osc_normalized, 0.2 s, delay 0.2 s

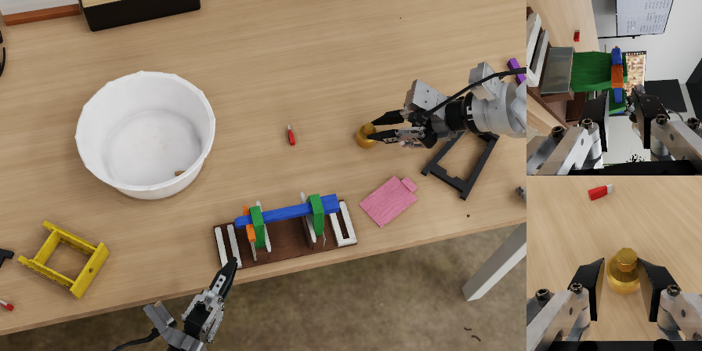R 690 -246 47, 38 68 -63, 87 -50 -1, 29. L 493 49 97, 76 -65 0, 1 1 100, 22. Camera 181 80 1010, 44 -11 -89, -24 -97 0

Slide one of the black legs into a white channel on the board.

[-0.023, -0.038, 0.035, 0.001, 0.002, 0.005, 0.41, 0.000, 0.000, 0.000, 0.000, 0.000, 0.000, 0.55]
